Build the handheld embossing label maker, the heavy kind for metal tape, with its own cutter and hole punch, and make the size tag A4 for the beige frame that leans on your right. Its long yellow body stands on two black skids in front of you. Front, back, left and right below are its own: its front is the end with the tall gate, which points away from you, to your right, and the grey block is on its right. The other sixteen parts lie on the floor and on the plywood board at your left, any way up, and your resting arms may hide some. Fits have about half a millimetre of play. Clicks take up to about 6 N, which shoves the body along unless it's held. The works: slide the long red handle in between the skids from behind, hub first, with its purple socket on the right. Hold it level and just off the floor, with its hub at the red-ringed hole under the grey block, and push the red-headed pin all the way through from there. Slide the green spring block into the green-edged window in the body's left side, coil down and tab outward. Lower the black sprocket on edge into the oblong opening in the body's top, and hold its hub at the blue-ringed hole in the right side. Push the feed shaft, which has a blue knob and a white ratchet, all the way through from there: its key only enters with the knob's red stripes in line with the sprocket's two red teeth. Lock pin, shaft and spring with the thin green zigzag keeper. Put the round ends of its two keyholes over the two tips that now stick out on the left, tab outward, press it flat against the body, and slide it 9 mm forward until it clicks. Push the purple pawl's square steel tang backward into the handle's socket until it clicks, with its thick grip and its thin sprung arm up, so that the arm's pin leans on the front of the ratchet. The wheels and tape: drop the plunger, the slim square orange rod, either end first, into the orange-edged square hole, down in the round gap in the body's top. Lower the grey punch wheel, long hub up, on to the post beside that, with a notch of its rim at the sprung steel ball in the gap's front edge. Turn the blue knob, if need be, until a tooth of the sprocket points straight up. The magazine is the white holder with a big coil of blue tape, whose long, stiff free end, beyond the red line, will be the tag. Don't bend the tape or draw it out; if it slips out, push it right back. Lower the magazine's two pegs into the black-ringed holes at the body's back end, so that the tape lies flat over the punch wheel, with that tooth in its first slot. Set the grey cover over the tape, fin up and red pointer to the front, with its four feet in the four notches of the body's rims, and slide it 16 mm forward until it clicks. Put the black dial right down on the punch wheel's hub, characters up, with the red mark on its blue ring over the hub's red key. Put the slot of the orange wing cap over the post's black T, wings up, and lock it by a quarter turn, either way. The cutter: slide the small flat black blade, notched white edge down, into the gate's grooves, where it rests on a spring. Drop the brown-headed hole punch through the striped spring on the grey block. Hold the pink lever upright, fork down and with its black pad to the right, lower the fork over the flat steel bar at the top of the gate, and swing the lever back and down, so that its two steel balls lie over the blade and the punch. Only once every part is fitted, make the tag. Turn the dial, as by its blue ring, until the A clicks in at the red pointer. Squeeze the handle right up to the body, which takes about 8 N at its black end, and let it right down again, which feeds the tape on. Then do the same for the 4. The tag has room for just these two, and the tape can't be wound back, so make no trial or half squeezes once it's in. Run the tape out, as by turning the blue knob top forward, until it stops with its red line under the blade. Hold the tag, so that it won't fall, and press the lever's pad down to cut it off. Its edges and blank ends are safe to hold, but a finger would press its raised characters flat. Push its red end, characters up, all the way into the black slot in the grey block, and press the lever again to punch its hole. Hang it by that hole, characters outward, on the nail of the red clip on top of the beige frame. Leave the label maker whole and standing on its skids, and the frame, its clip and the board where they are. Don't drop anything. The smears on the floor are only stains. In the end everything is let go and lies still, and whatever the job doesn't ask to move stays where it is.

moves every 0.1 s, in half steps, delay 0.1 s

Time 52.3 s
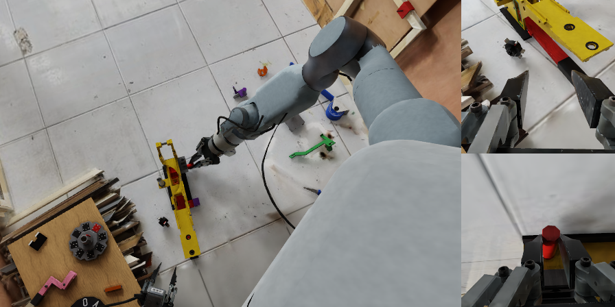C571 R465792340439574473538497408016e559658359 L458768262516552584597506478040e482674139

R500502506501494499490 L493470499493496496500
R502502507501496501490 L492474500494496497500
R502502507501496501490 L494478500496498496500
R503502506 L494482497
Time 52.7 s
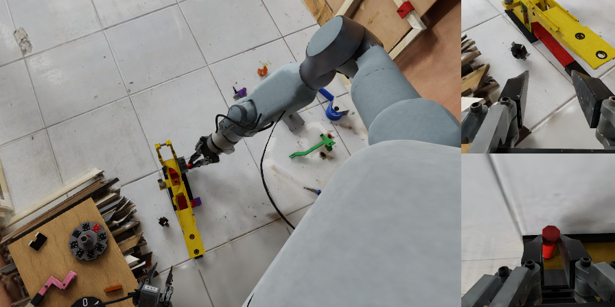C571 R465792340440574470542498409016e558658359 L457764262515555582598503480040e481671137

R503502506501496499490 L494484497497498497500
R502502504 L496486499496498496500
R500502506 L496486499
R502504504500490500490 L496490499
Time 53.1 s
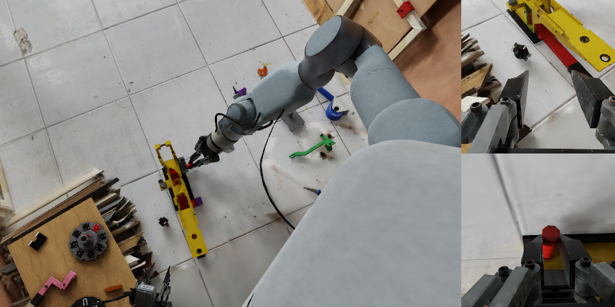C571 R465792340441574469544498410016e557658359 L456761262515557581598500481040e479670136

R502504504500480500490 L499496499
R502504507501478499490
R502502510503478500490
R502502510503488500490
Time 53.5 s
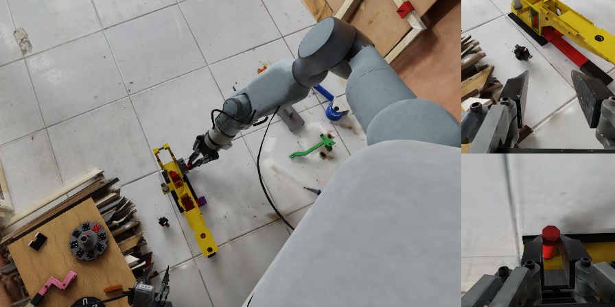C571 R464792339446574460558498418016e554658358 L455760262515557581598500481040e479669136

R503504511
R502502510
R502502510
R502502510
R502504510
R502504510
R502502510
R500502508
R497500506
R497500503
R496500502500500500490
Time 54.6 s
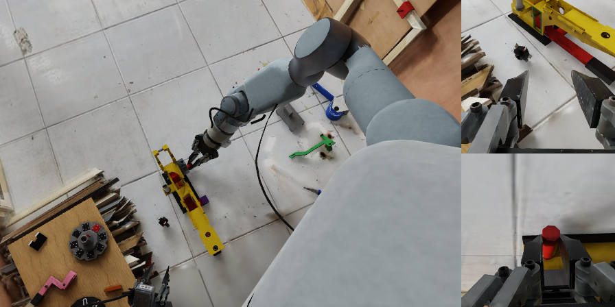C571 R464792339447574459559497419016e552658358 L456760262515557581598500481040e479669136

R494498500
R493498499
R493498499
R491496497500500503490
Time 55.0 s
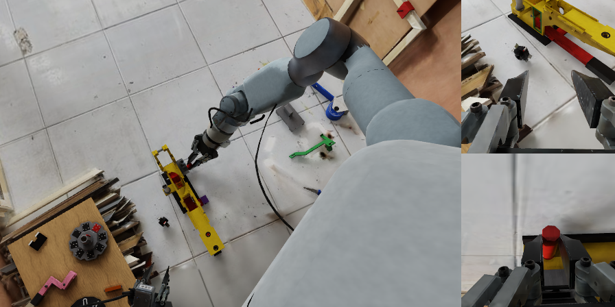C571 R464792339448574459559497420016e552658358 L456760262515557581598500481040e479669136

R493496499
R494496500
R494496500
R494496500
R496498499
R497498500
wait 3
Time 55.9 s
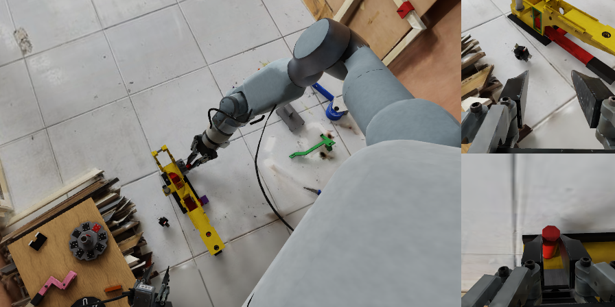C571 R463792338447574459560498420016e552659358 L456760262515557581598500481040e479669136

hold
R497500500
hold
R497500500500502500521
R497500500500502500521
R500502500500500500518
R503502503499500499505
R503504503
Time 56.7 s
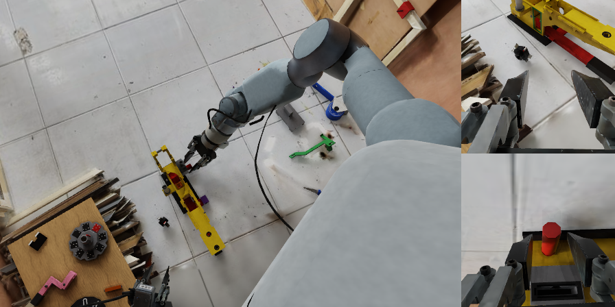C571 R462791338446573458559498419035e552659358 L456760262515557581598500481040e479669136

R503504506
R514488511
R526470516
R553452520504500496508
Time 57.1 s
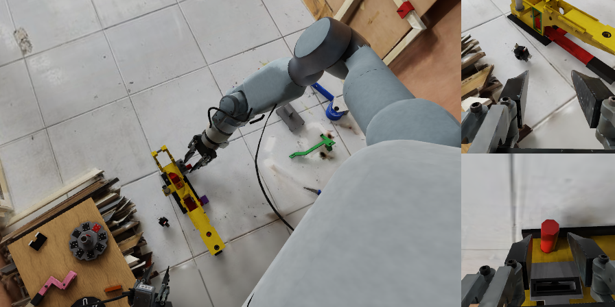C571 R464788339446573458559497419036e555655360 L456760262515557581598500481040e479669136

R574444512507498493508
R603448495507494490528
R618454485508492486524
R628458483509494484538
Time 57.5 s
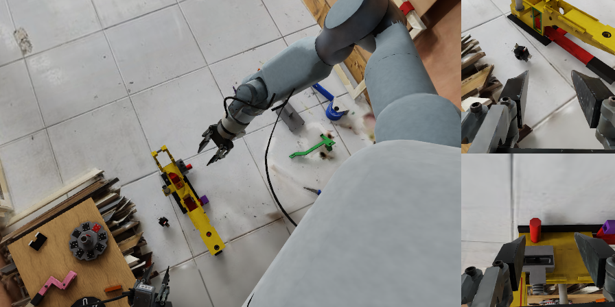C571 R483779342453579462561498421062e569642365 L456760262515557581598500481040e479669136

R625454483508494486526
R625456483508494486530
R625456486509494484518
R625456486511490486511
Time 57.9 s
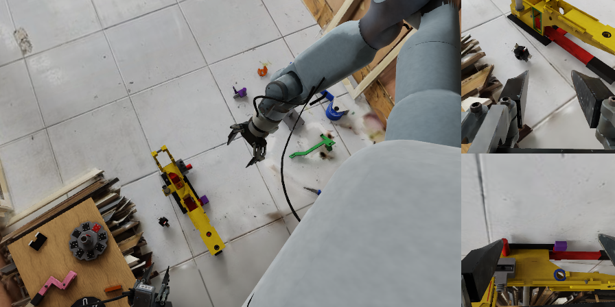C571 R508770341463587467564498424099e588629365 L456760262515557581598500481040e479669136

R625456486511488486500e598446469
R625458486514486483500
R624456488515484481500
R620458486516478483500
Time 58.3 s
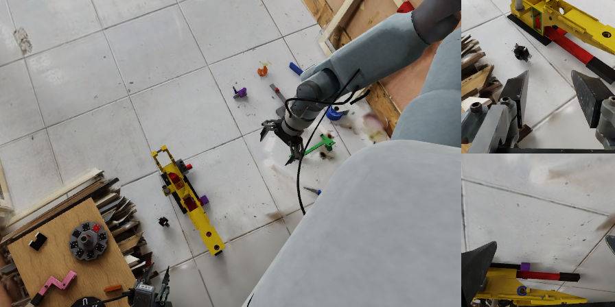C571 R534762339477593473573498431101e605618360 L456760262515557581598500481040e479669136

R573476489510488490500
R521492489
hold
R503502503
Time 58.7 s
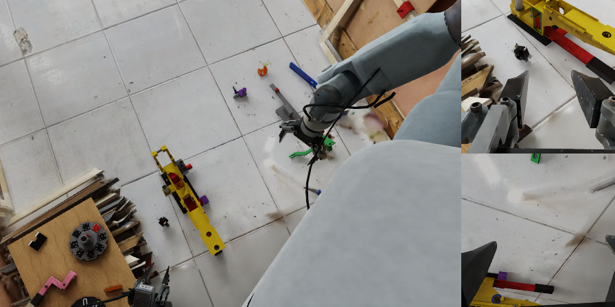C571 R543759338482595475576498435101e613613355 L456760262515557581598500481040e479669136

R503502503
R503502503
R506502503
R506502503
R504502501
R504502501
R504502501
R504502501
R504502501
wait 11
R518496501505526489500
R537494499512552476500
R542490485512560473500
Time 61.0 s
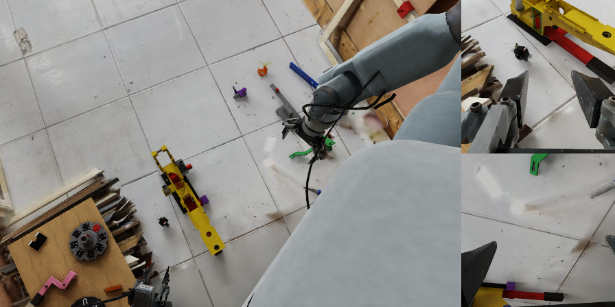C571 R547759340487598484561495421101e613613355 L456760262515557581598500481040e479669136

R540490480511560474500
R543490483510560471500
R545492484509560470500
R549492483506556467500
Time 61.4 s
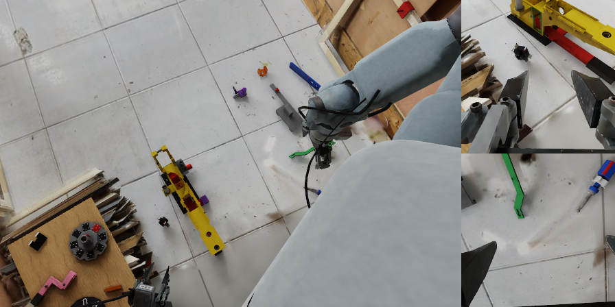C571 R557758338504600494517494402101e610613356 L456760262515557581598500481040e479669136

R558492488503554462500
R566492491497550456500e405482554
R578492502496550452500e402480548
R584494504494550451500
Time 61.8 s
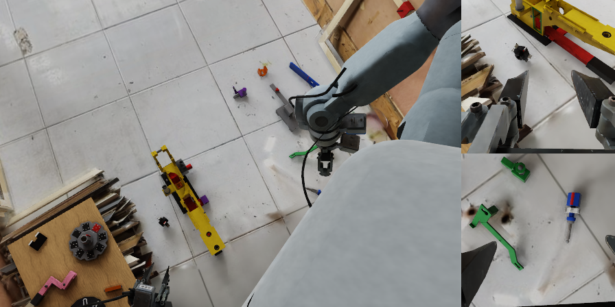C571 R572756333531594484475492403101e597613364 L456760262515557581598500481040e479669136

R581496502493550452500
R547500508498528473500
R517504516503504491500e475496506
Re489496503
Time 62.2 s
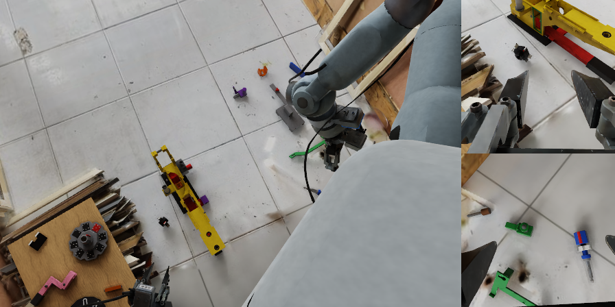C571 R583756334545585473454497411101e585612368 L456760262515557581598500481040e479669136

hold
hold
hold
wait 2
R503504500501512501472
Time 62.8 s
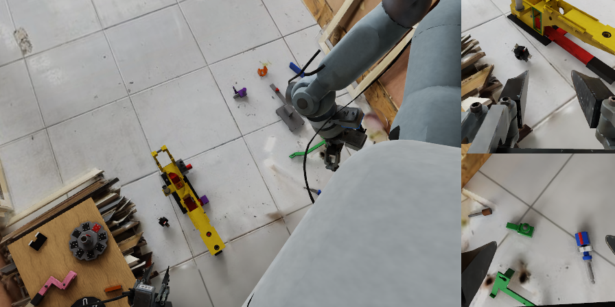C571 R582756334545585474454497411101e585611368 L456760262515557581598500481040e479669136

R507508501501522501472
R511510505501526501460e508488497
R510512507503526503466e500486500
R517518511503542503475
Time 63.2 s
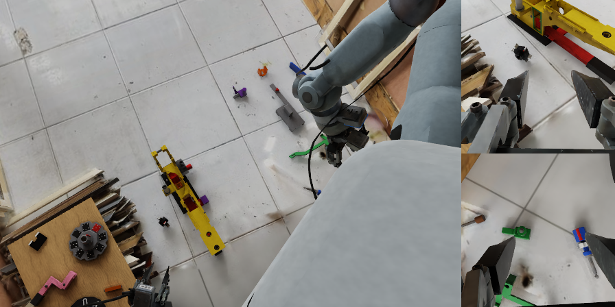C571 R583758334539586467440496420055e590611367 L456760262515557581598500481040e479669136

R522524509504560504488
R529530516507568504500
R525532515507568504500e554504477
R526534516507568501500e539506482
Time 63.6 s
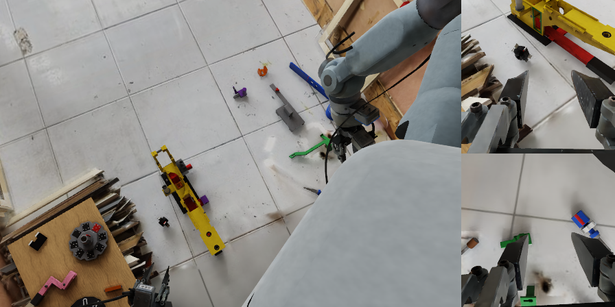C571 R587763335517588456410495456043e600611363 L456760262515557581598500481040e479669136

R530534517507566498500
R533538515507568498500
R530538515508568500500
R533540515508566500500
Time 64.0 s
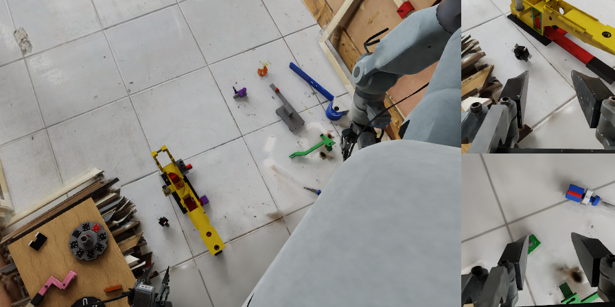C571 R591769337497590457400495498043e604613360 L456760262515557581598500481040e479669136

R536542512507566498500
R536544512505564494500
R536544512505564494500
R534546507505564494500e482550505
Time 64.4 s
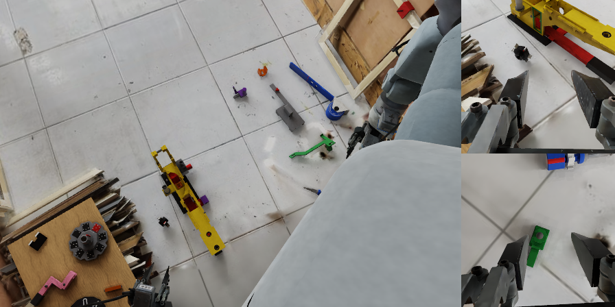C571 R596779340476592470415494552043e600619362 L456760262515557581598500481040e479669136

R537548504504564493500
R523528499503536497500
R513508495500508500500
hold
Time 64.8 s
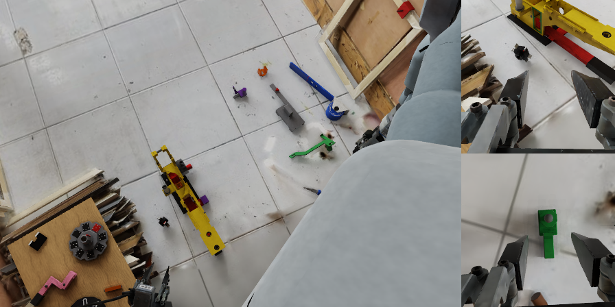C571 R601785340471594480432495573043e598626363 L456760262515557581598500481040e479669136

hold
hold
hold
R494516495
R490530490499500499500
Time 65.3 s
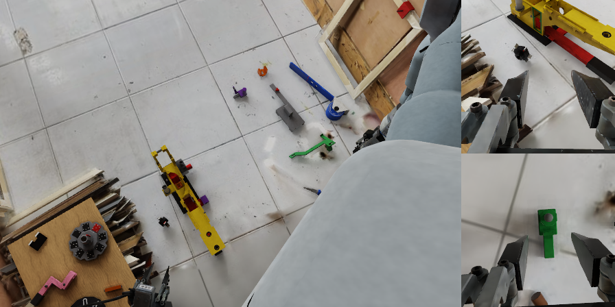C571 R600786340471594480433495574043e596628363 L456760262515557581598500481040e479669136

R488532489
R493526493
R497522494
R497518494499498499490
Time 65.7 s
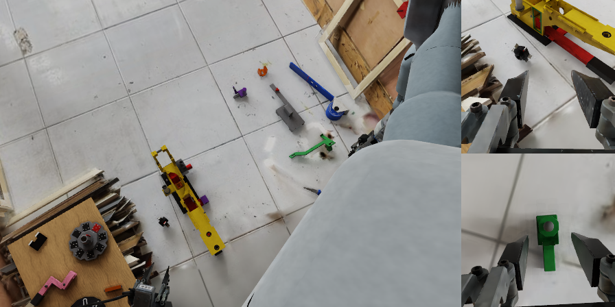C571 R598791338472594479432496574043e593633363 L456760262515557581598500481040e479669136

R496514496499498499490e501510496
R496514496500500500493e504510496
R497514497
R500514497
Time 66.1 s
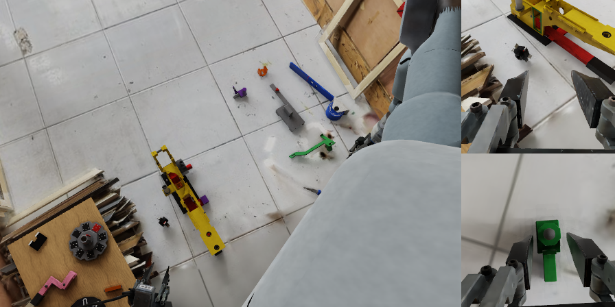C571 R598794337472594479432496574034e592636363 L456760262515557581598500481040e479669136

R497508497500498500466
R499502499500498500466
R500500500501500499478
R500500500501500499480
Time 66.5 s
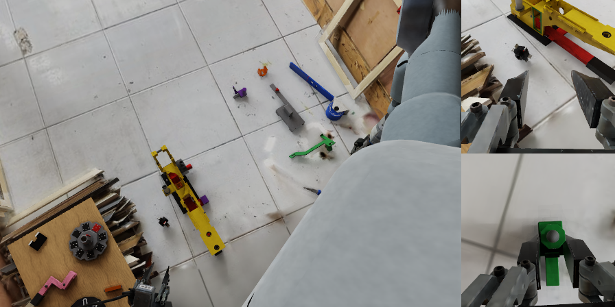C571 R597795337472594479432496573021e591637363 L456760262515557581598500481040e479669136

R500500500500500500480
R500500500500500500480
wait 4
R500494500
R500486500
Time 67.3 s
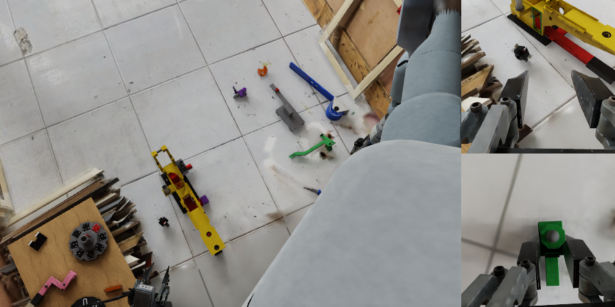C571 R597795337472594480432496573021e592635363 L456760262515557581598500481040e479669136

R501460499
R504440496
R501458496
R496486493
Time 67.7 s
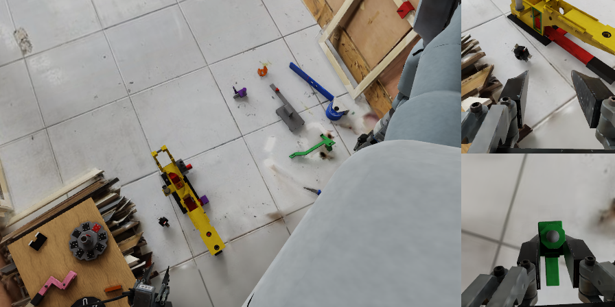C571 R598787338472594480432496573021e597628363 L456760262515557581598500481040e479669136

R497498494
hold
hold
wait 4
R455476496480514498490 L518480536506498476489
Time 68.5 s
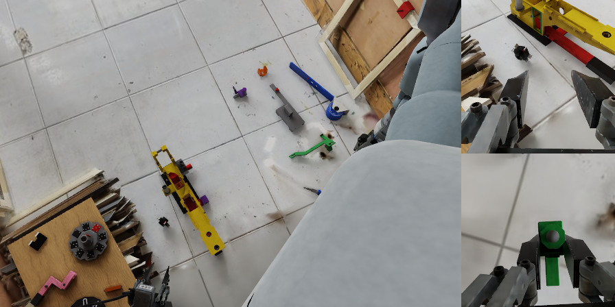C571 R597786337472594479432496573021e598626362 L456760262515557581598500481040e479671137

R411452493462528497490 L535460571513498451489
R373440504459534503490 L535452591518500443492
R373440504459532503490 L535456588517500441500
R381442504461532504490e503498500 L534462587515498443500
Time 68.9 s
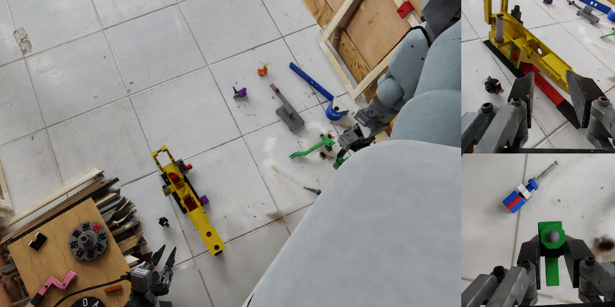C571 R578775334468585458451523584021e598623363 L464749277534538586591464480029e478680147

R381444507459532506490e499508499 L537464587515500443500
R386444505459534508490 L537470587517500441500
R388448505461532510490 L535472588515498440500
R390448501459530511490 L540476586515500440500
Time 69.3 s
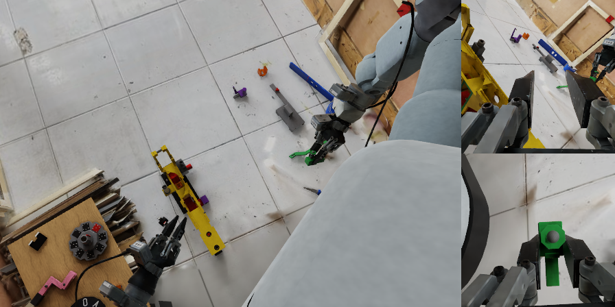C571 R553762333451567444470547583021e596625363 L471740295544509589568432474029e480691165

R391450499459532514490 L540478586517500441500
R391452499462532517490e487542496 L537482587514500442500
R394452496461532518490e491546492 L538484585512500440500
R387450498463534522490 L521494550507500466500
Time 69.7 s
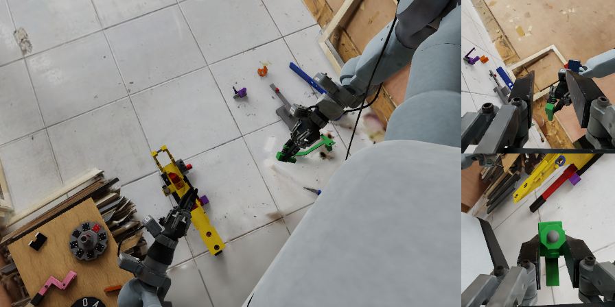C571 R530751332430543442482568571021e591633364 L478734312542479588534413464029e483698182

R387452495464534524490 L509506517501500490500e481498515
R388452494464532527490 L494508497e469494490
R388452494466532531490 L504506501
R388454494469534534490e493578469 L503502503
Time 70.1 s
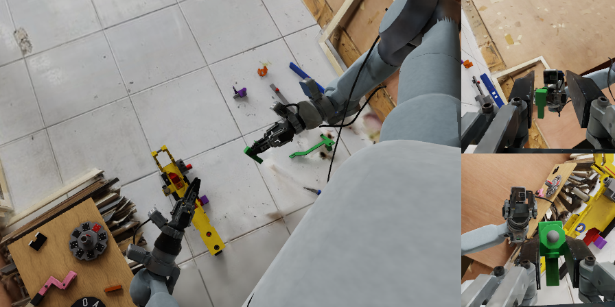C571 R506740332412513455484582556021e588645361 L479734314541477588530412463029e482699188

R388456494470534535490e499584460
R385452497470536535490
R384452498471536536490 Le479494494
R433472495482520522490 Le479494494
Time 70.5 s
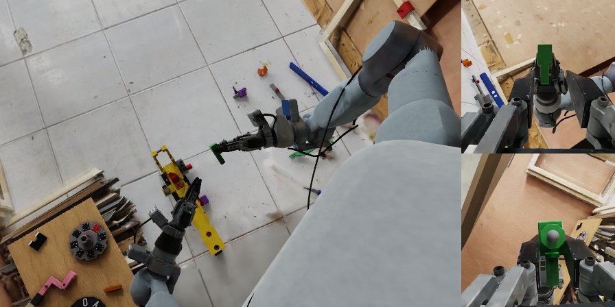C571 R482729331404482479475587542021e585659355 L479734314540476589530412463029e481698188

R480494495495506506490e506522481 L506504500
R505504510e518502492 L504502501
R500502508
hold
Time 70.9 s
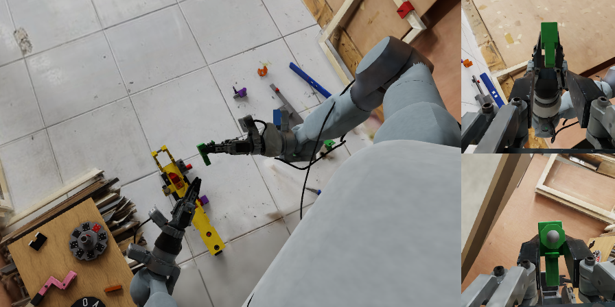C571 R480729330404479482473587541021e584664351 L479734314541477588530412463029e479698188

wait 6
L510494518
L518488531500498500500
L518486528
L516490521
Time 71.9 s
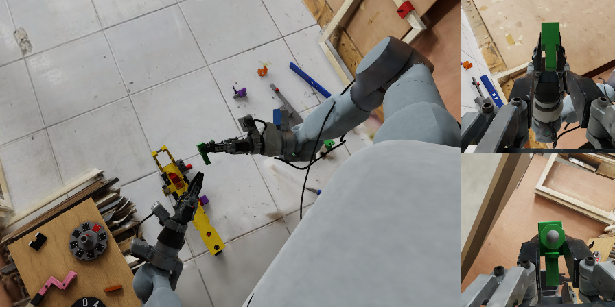C571 R480729331404479482473587541021e584664351 L482733319540477589531412463029e480698189

L513496518500500497500
L513492518e489498506
L510494515e484496502
L509498511
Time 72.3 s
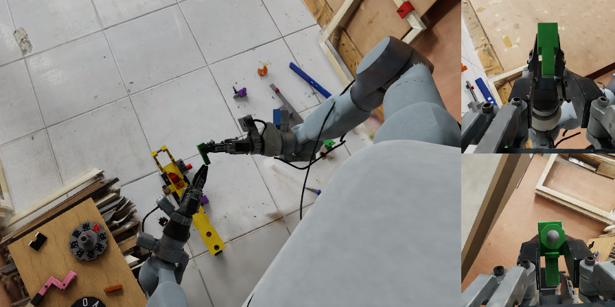C571 R480729331404479482473587541021e584664351 L484732322540476589529412463029e480699190

L506496511500500500490
L505494513500498500490
L506494514500500500493
L505494510e485496505
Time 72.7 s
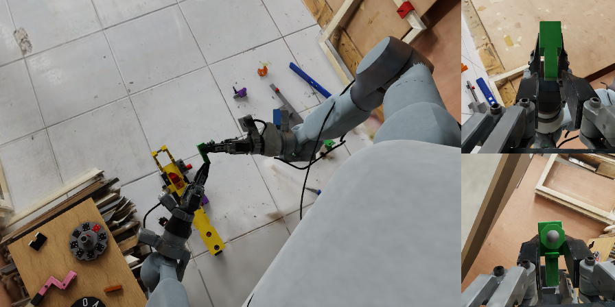C571 R480729331404479482473587541021e584664351 L485731325539477589530412464020e479698191

L502498504500500500480e483496501
L500502500501500501480
L499500499500500500489
L499500499500500500489
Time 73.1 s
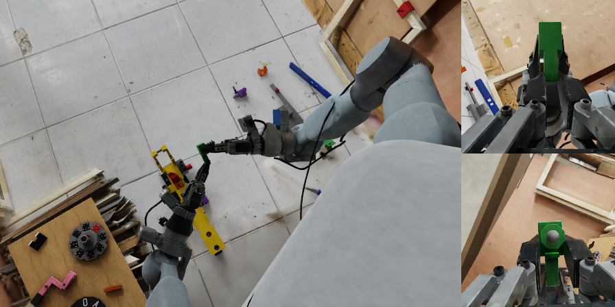C571 R480729330404479482473587541021e584665351 L485731326539476589530412463012e478698192

L499498499500500500489
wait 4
R500500500500500500516
R501500501500500500516
R501500501500500500514
hold
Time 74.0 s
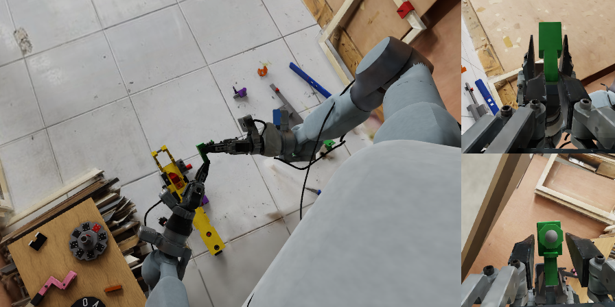C571 R480729331404479483473587541035e585665351 L485731326539476589530412463012e477698191

R521504504501500499500e532502486
R543510507e545500482 Le484496499
R554516515500504494500 Le482496499
R553514511500504494500 L504504501
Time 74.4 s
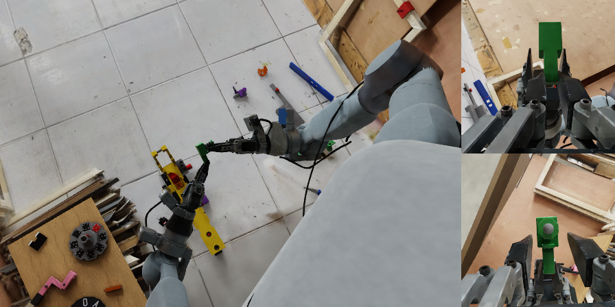C571 R486731332403481483475587542036e590664349 L485731325539476589529412463012e477698191

R544526503514498488495
R535542495525490482495e528480502
R504554490542482479500e512482508 L477514489498512526490
R475564485555476480500 L457528479496524551490
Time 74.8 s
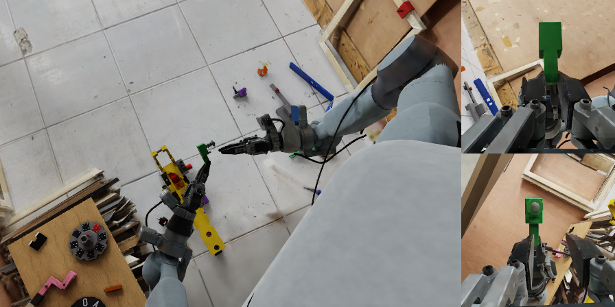C571 R493740331403497474483581556032e592661350 L487732324544479587533413463012e471696191

R459564486560472485500 L431532474498526561490
R461568483560470488500 L440532476499528559490
R463576479561470491500 L448540473499528559490
R461578477561470494500e466512504 L443542474499528559490
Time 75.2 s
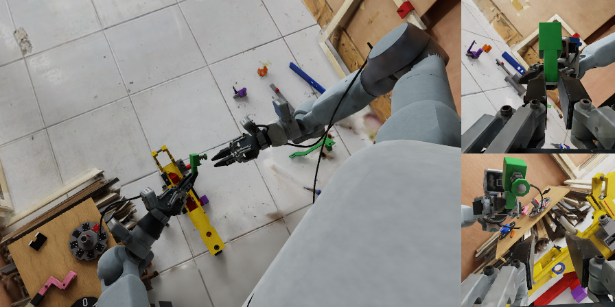C571 R486756327412522459474551582032e587659354 L475740318564505577559434454012e455689194

R461582477562472498500e469522495 L443550474499528559490
R457582484561474502500 L443552474500530558490
R454584476560472504500 L441560472499530557490
R451588473558472505500 L441566472499530557490
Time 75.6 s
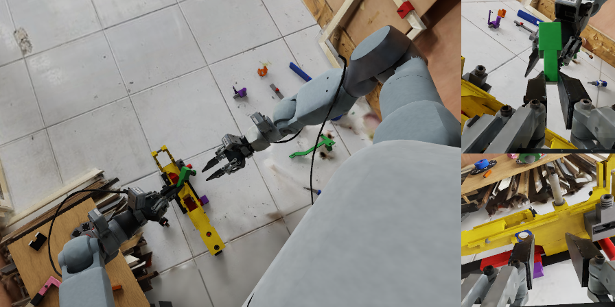C571 R478775323421543456456511589032e578663353 L465752312571534561570461440012e443681199

R454562470533484503500e467544474 L441574472499532557490
R458536472508496500500e483544468 L441578472498532558490
R477516489 L440582474498532558490
R493506496 L445584473497536555490
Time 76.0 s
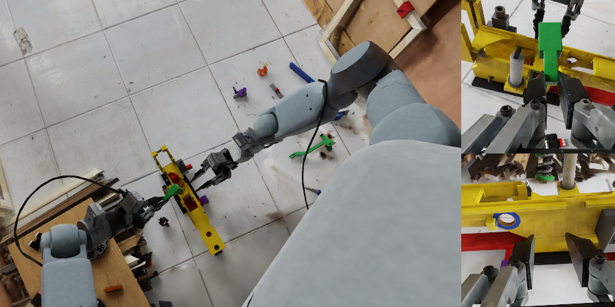C571 R470783318423548457450497587032e572669350 L453770305563564545565490425012e437676205

L473572491497526538490
L499556507498516523490
L507532504499508513490
Re508506494 L500510500
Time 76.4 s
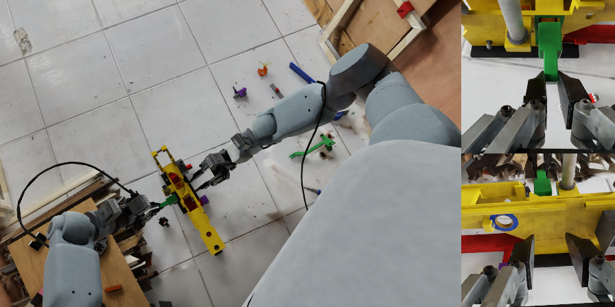C571 R470784319423548457450497587032e572670350 L451782304554576536554501416012e436674211

Re508506494 L496500499
hold
hold
hold
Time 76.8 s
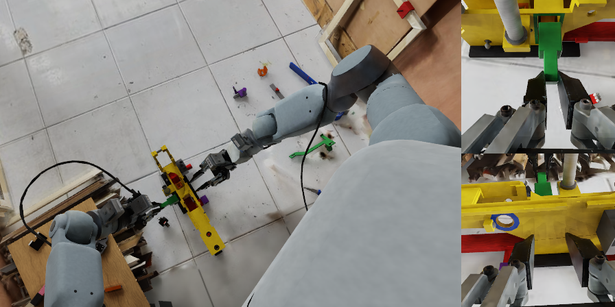C571 R470784318423548457450497587032e573670349 L450782304554577536555501416012e436674211

hold
R497500497 L500500503501500499490
R493500496 L503500506
R490498493 L507500507
R487498493 L513498509
R489496498 L516498509
